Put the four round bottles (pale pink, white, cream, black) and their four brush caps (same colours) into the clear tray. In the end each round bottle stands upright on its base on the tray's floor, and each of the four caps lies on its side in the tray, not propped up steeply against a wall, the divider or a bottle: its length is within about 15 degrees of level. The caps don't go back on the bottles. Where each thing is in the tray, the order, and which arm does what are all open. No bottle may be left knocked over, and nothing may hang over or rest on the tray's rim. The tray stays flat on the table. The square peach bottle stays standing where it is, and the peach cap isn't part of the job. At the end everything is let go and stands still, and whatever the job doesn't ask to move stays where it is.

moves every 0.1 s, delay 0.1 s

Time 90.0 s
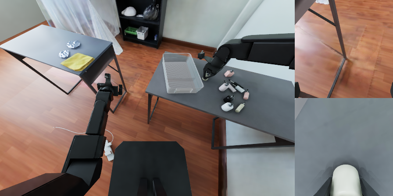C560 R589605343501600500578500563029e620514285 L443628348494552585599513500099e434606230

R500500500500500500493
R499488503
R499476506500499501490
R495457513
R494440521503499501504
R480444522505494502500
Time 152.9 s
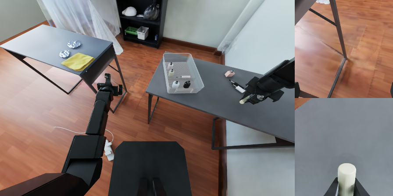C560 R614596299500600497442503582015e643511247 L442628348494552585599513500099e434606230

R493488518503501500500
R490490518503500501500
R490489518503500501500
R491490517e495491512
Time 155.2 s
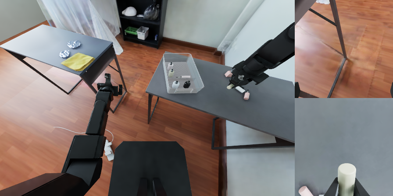C560 R598589314499600501451499587015e636510263 L443628348494552585599513500099e434606230

R482502520499507497500
R479502521500508499500
R479503520499508499500
R479503519499508499500
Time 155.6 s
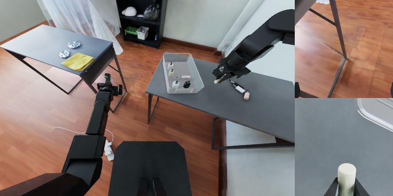C560 R588589322499600500461500592015e628506274 L443628348494552585599513500099e434606230

R478502522500508498500
R478502520499508498500
R478503520500508498500
R478503521500508499500
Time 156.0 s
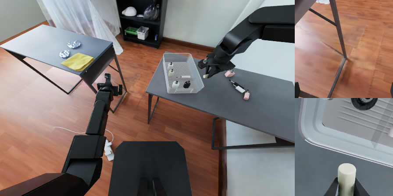C560 R577589331499600500472500596015e618504284 L443628348494552585599513500099e434606230

R478502520499508499500
R478502521500509499500
R478502521500508499500
R478502520500507499500
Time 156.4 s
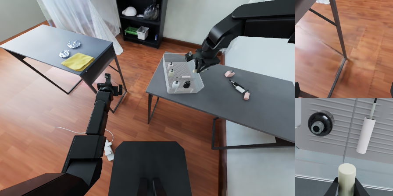C560 R568589339499600500483500599015e610503292 L443628348494552585599513500099e434606230

R478504522500507499500e477509516
R477506520500506499500e477512515
R475514519499507501500
R475521514498505500500
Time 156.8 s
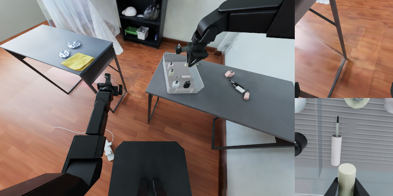C560 R557588349501600501494499600015e598504299 L443628348494552585599513500099e434606230

R483529509498504500500
R492533503498502500500
R500530499
R500525497
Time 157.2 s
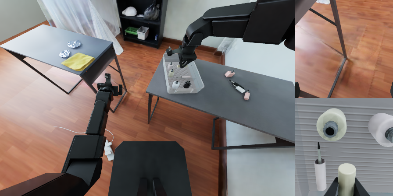C560 R551596354501600501497499600015e590509303 L443628348494552585599513500099e434606230

R499521498
R498520496e501518501
R498519495e502518500
R498517494
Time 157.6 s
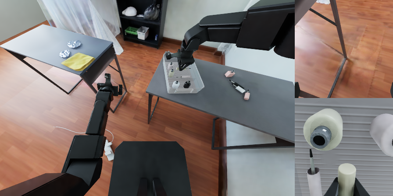C560 R551601354502600501498499600015e589513304 L443628348494552585599513500099e434606230

R500515496
R499514496
R498516495
R498516494
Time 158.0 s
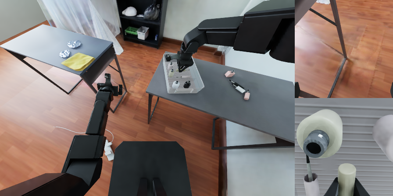C560 R552604354501600501498499600015e589515304 L443628348494552585599513500099e434606230

R498512495
R499509496
R499508496
R499508495
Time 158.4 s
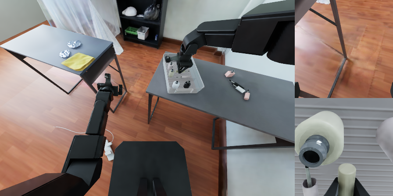C560 R552605354501600501498499600015e589517304 L443628348494552585599513500099e434606230

R498508495
R498508495
R499507495
R499504497
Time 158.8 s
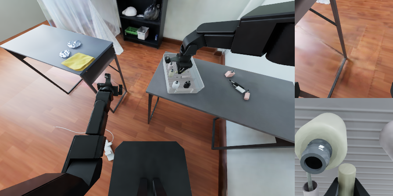C560 R551607354501600500498500600015e589517304 L443628348494552585599513500099e434606230

R499502499
hold
hold
R500500499500500500514
R500499499500500500510
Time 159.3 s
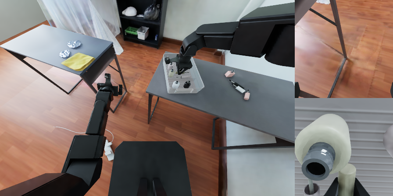C560 R551607353501600500498500600016e589518304 L443628348494552585599513500099e434606230

R500486502500500501506
R500474503
R505456507501502500500
R512439512502503500500
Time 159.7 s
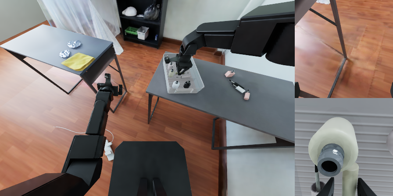C560 R550604352501600497498503600024e590516304 L443628348494552585599513500099e434606230

R529454510503506500500
R542478504503510499500
R547497493500512499500e537501482
R544500490499512500500e536503482
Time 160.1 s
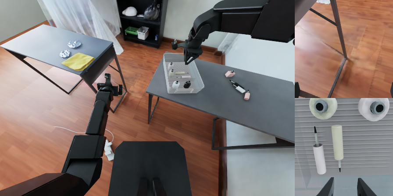C560 R559589355501600500507500600024e596507301 L443628348494552585599513500099e434606230

R538501490499513502500
R537501491500513500500
R537501490500513500500
R539501489499514501500
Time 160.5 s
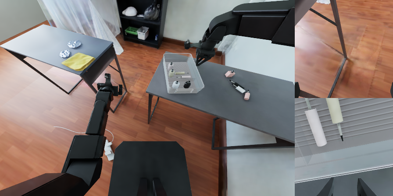C560 R573589353501600501525499597024e607508294 L443628348494552585599513500099e434606230

R541500490499515500500
R542500490499516500500
R540500489499515500491e525504479
R542501489499515499491e524504479
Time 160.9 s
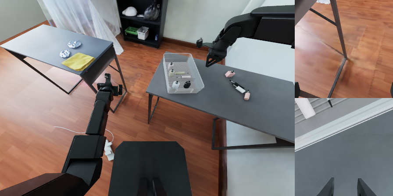C560 R587588350500600500544500590022e616508288 L443628348494552585599513500099e434606230

R539502490500516501495
R538501490500515501500
R538501489500514501500
R539502489499514501500
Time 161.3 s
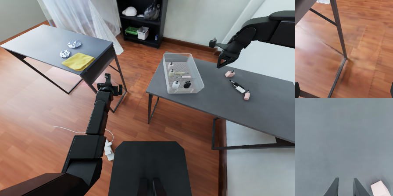C560 R601589347500600501562499579015e623509281 L443628348494552585599513500099e434606230

R540504489499514500500
R543505491500515499500
R542507489500513500500
R538508489499511500500
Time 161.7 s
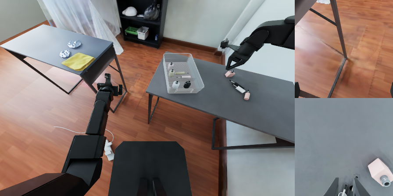C560 R613590344500600501574499568015e627510276 L443628348494552585599513500099e434606230

R531507490499509500500
R524508492499507500500
R520509491499506500500
R519509491499505500500
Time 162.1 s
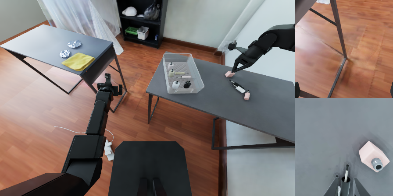C560 R621592342500600501579500561015e629511273 L443628348494552585599513500099e434606230

R518508491499504500500
R517506492500504500500
R514507492500503499500
R513509491499503499500
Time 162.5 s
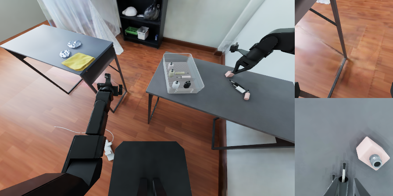C560 R624594341499600501581500559015e630512272 L443628348494552585599513500099e434606230

R511510491
R510510491
R510506493
R511504493
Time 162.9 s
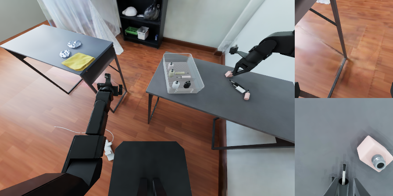C560 R624596341499600501581500558015e630513272 L443628348494552585599513500099e434606230

R510503494
R510503494
R510503494
R510503494
R509502495
R506501497
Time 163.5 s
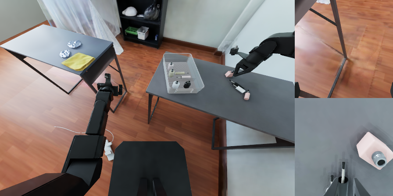C560 R626597339499600500582500558015e630513272 L443628348494552585599513500099e434606230

R502501499
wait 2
R501501500
R502501500
hold
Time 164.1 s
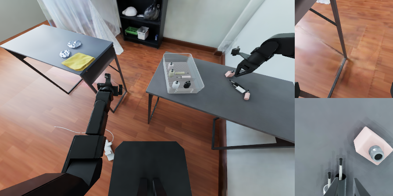C560 R627597339500600500582500557015e631513271 L443628348494552585599513500099e434606230

hold
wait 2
R499506498
R498511497499499500500
R498514494
